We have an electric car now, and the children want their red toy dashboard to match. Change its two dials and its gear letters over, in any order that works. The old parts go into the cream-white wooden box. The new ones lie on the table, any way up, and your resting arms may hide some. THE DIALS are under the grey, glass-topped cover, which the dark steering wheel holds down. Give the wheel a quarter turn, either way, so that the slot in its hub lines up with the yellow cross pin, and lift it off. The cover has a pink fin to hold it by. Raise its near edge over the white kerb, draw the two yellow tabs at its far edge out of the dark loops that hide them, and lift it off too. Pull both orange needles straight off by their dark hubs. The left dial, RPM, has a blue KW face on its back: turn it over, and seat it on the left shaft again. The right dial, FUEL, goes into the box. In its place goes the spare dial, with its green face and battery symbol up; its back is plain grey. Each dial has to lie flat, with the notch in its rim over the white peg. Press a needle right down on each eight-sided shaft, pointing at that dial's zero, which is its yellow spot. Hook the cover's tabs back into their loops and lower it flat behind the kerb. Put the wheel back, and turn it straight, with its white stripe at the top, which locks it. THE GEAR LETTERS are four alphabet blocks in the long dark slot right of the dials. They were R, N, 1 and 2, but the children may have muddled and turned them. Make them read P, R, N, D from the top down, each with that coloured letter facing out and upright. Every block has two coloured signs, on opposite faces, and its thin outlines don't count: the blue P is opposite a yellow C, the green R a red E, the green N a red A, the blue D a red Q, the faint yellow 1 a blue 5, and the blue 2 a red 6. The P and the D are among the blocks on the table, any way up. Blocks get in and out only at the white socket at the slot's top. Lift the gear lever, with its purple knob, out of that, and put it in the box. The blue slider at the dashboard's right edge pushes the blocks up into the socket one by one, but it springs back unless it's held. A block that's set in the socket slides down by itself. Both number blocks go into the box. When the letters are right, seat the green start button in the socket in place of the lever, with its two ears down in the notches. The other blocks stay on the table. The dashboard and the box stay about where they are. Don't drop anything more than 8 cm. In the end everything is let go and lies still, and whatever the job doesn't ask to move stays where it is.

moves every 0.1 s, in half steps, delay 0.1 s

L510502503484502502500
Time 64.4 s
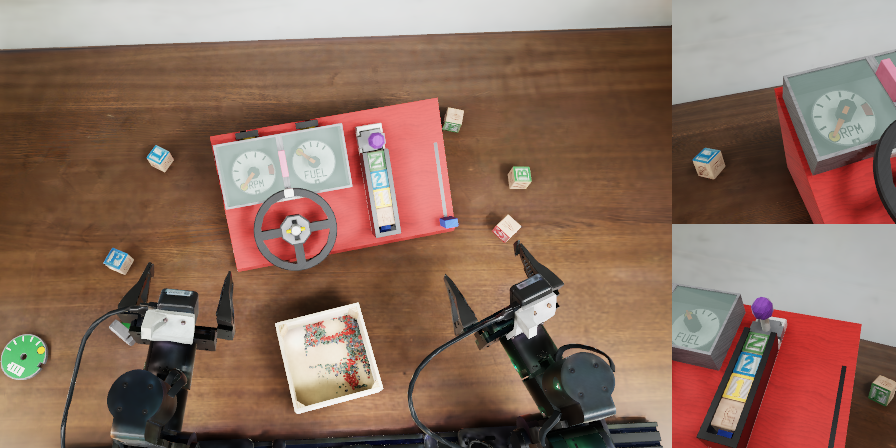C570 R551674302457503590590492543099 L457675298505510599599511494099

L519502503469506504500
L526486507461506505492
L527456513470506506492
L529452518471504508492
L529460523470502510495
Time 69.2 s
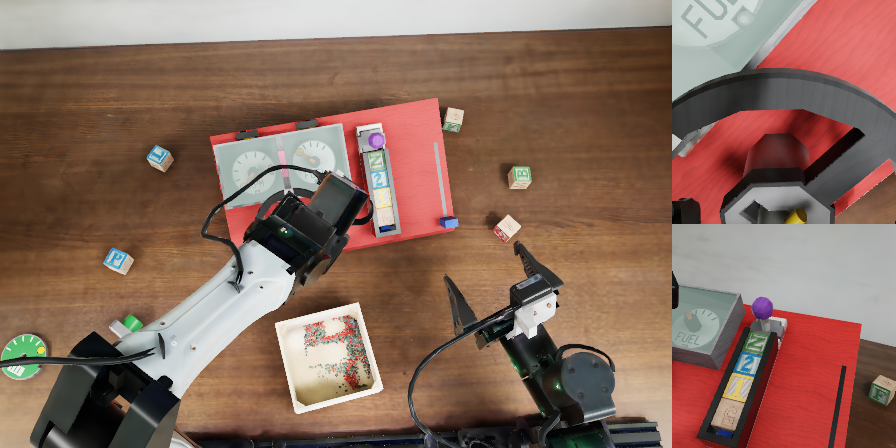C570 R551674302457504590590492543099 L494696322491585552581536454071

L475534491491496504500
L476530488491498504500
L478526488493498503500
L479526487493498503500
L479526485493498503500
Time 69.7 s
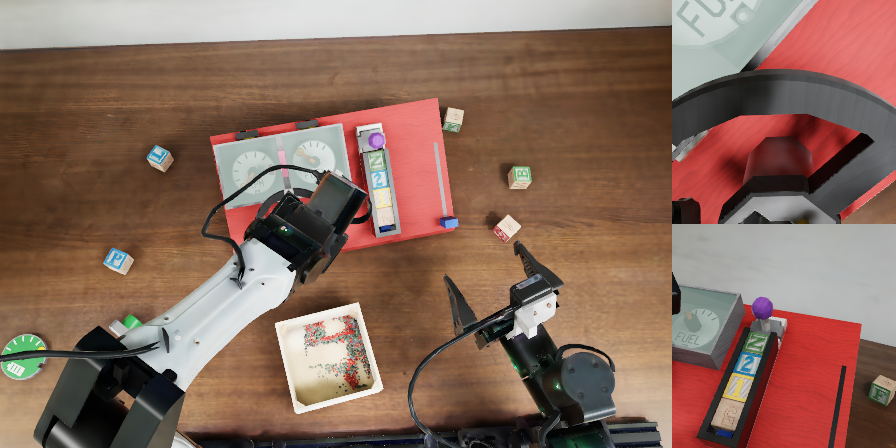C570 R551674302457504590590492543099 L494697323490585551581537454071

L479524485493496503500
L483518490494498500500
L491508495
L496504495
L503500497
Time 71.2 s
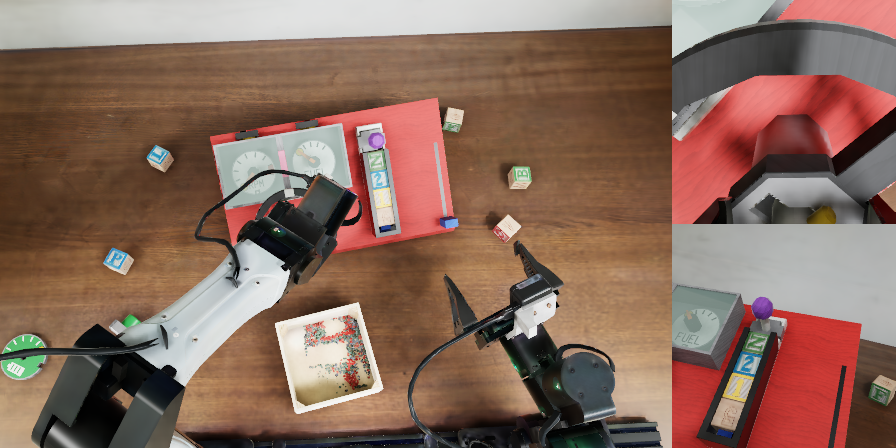C570 R551674302457504590590492543099 L490700322488586549582537455045

L503500497497500499460
L503500497
L503500497
L504500498
L504500500
L504500500
L504500500
L504498500
L504498500
L504498500
L504500500
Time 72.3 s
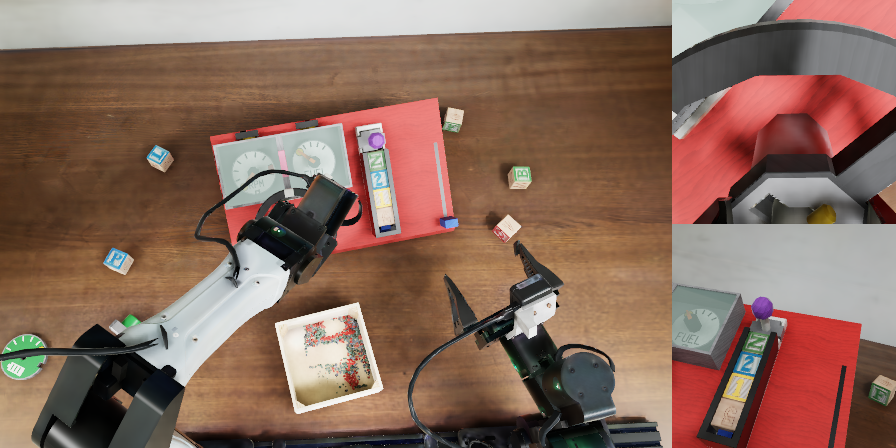C570 R551674302457504590590492543099 L490700322488586549582537456045

L504500500
L504500500
L504500500
L504500500504474483490
L504500500508444467490
L502500499509422453490
L502502499510410446490
L502502499512404443490
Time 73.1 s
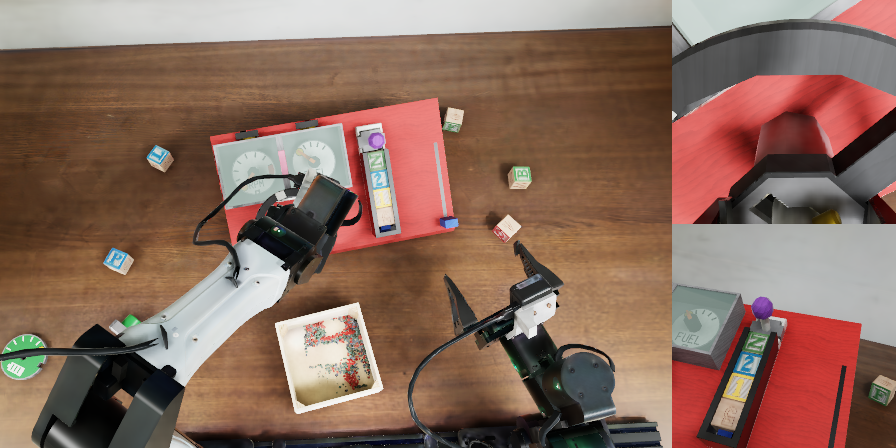C570 R551674302457504590590492543099 L490700322488587548595525479045

L501500497513402441490
L502500499513400441490
L501500497513400441490
L499500498513398441490
L499500498513398443490
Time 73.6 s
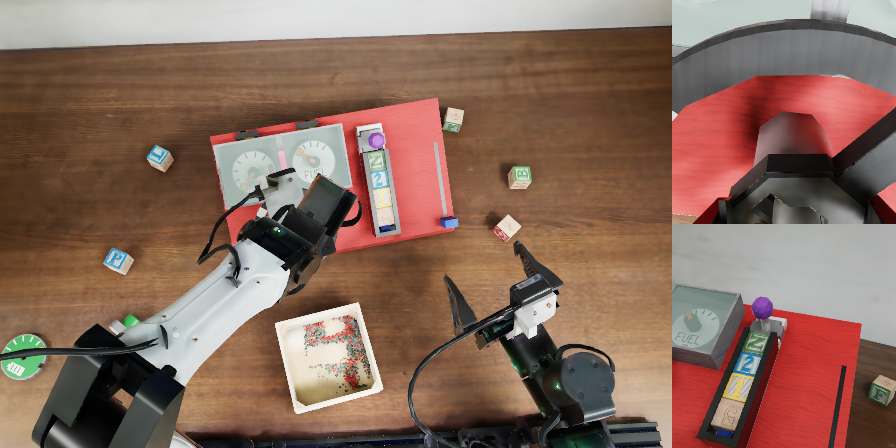C570 R551674302457504590590492543099 L490700322490588547592490539045

L497502497510412455490
L492502497506426467490
L493502499505452481490
L494502500503472492490
L494504500503486501490
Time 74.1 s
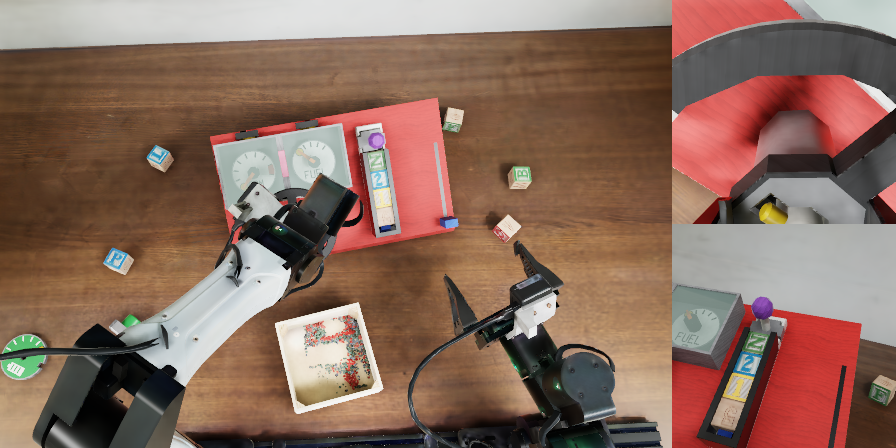C570 R551674302457504590590492543099 L490699322491588546559468574045

L494504502503494503490
L494504502502496506490
L493504499503498507490
L494504500503498507490
L494504500500500506490
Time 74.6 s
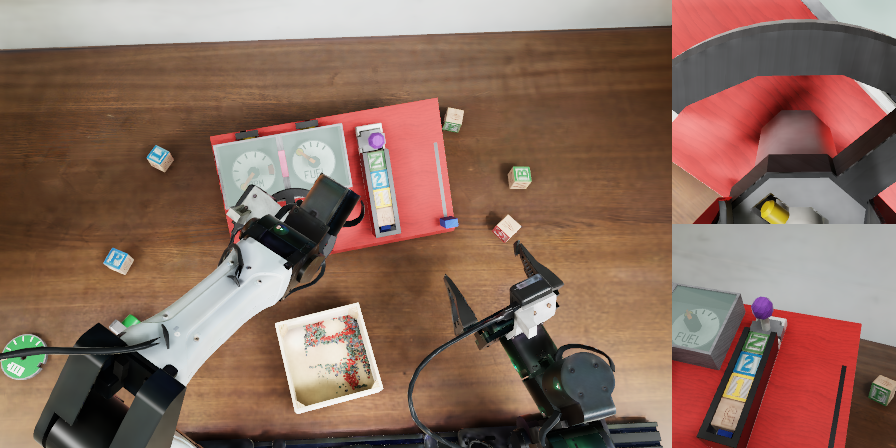C570 R551674302457504590590492543099 L490699322490588546555467576045

L493506499
L496504500
L496504500
L496504500
L496504500
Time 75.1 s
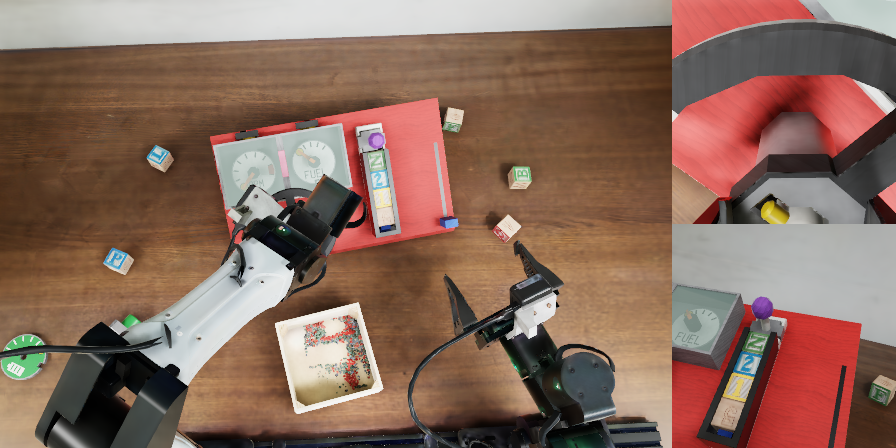C570 R551674302457504590590492543099 L490699322489588546556467576045

L496504500
L496504500
L497488493
L498474486
L504452477
L506436467
L485420448497498499490
L465410434492498497490
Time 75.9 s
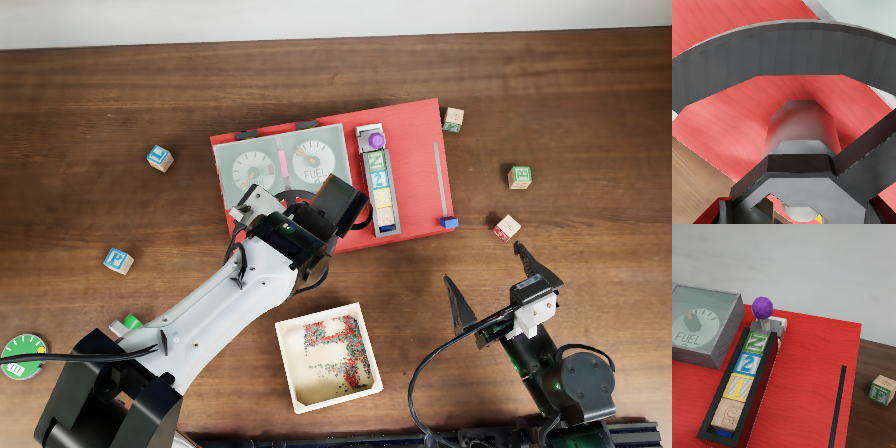C570 R551674302457504590590492543099 L489696317485590541558475577045

L453422463498494490490
L447442481499494487490
L437466483494494490490
L431490474486496493490
L432506465482500492490
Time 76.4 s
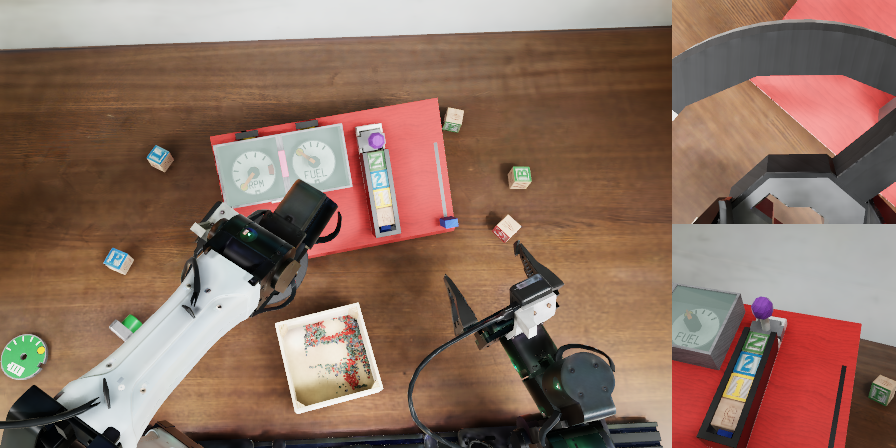C570 R551674302457504590590492543099 L478689306483594528557486581045

L434516460479500491490
L440522458480502489490
L446528457483502485490
L448530457482502483490
L457538457484502483490
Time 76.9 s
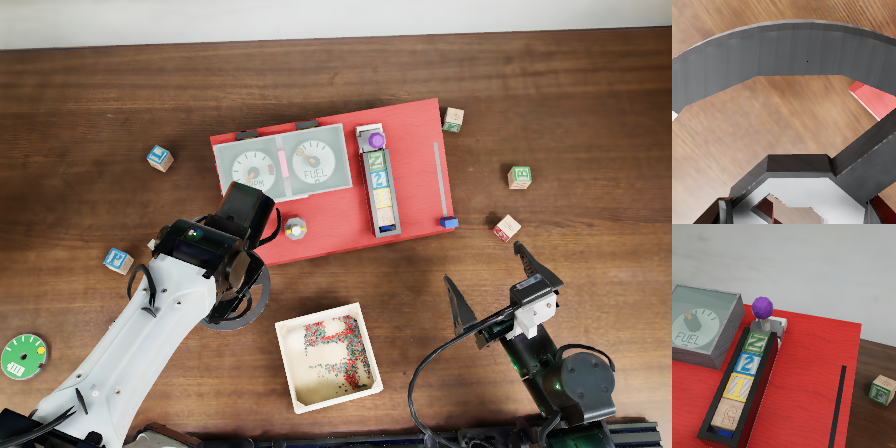C570 R551674302457504590590492543099 L464696297486599509554500584045

L464546459488502481490
L470546465490502480490
L480544478498502484490
L489540489501502487490
L493538492502502488490
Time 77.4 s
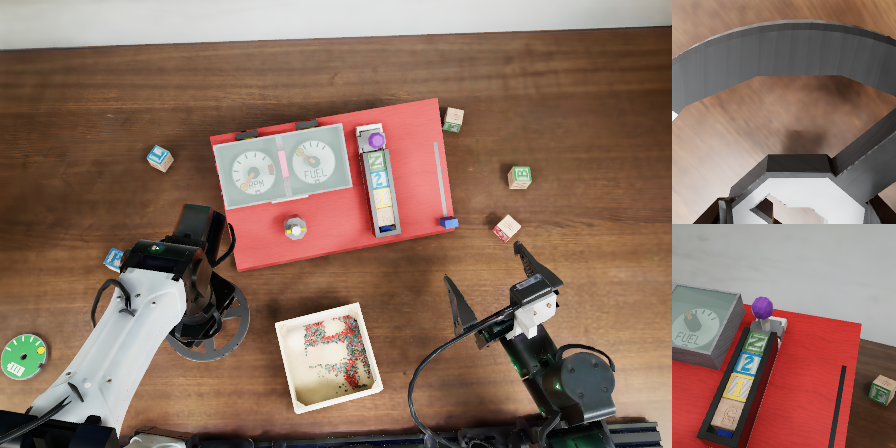C570 R551674302457504590590492543099 L456708289495600496554507584045

L495524498503500492490
L496522500504498494490
L496522506505498496490
L496522506506496498490
L495520504506496498490
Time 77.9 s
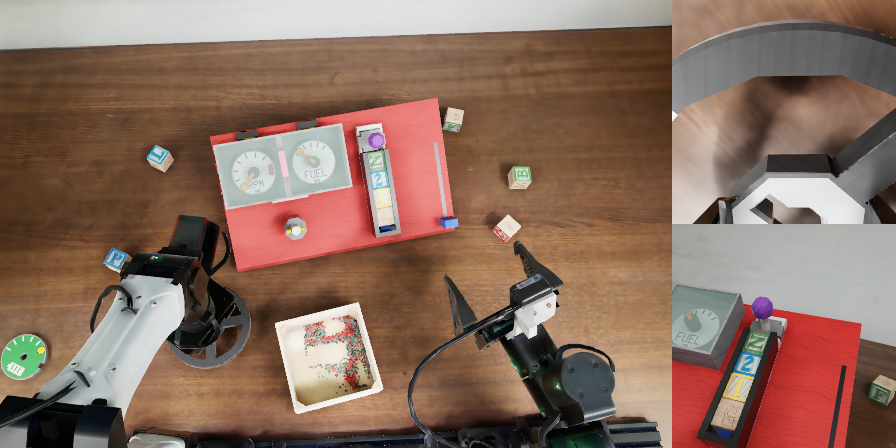C570 R551674302457504590590492543099 L456714287498600494555506583045

L495516504506496498490
L495516504506496498490
L494510507506496498490
L494508507506496498490
L495510509506496498490
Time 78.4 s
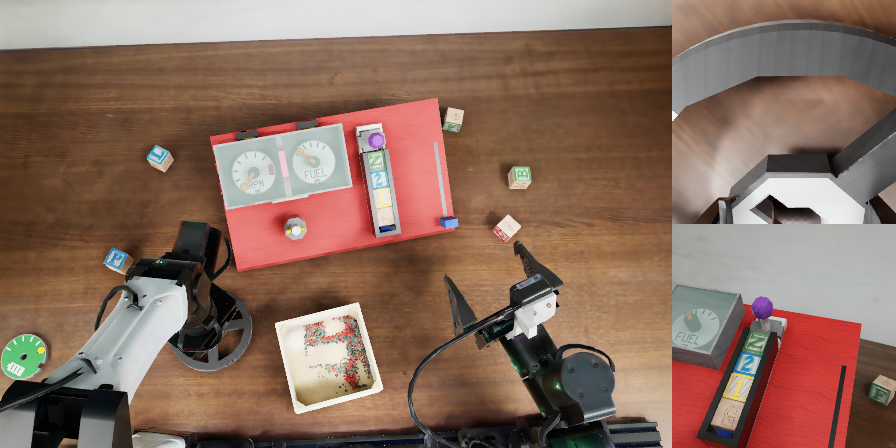C570 R551674302457504590590492543099 L456718287498600494555506583045

L494508507506496498490
L496502506506496498490
L495500504506496500490
L495500504506496500490
L494500507506496500490
L496500506506496498490
L495500504
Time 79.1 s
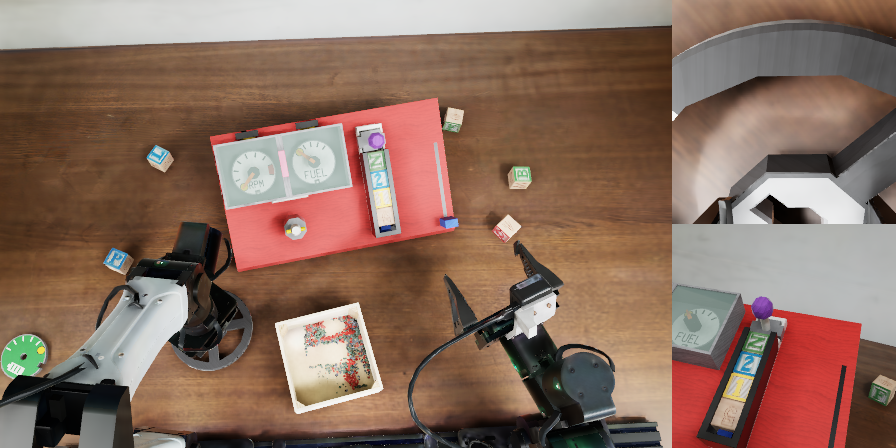C570 R551674302457504590590492543099 L456719287499600495555505583045

L495500504
L495500504
L496498502
L496498502
hold
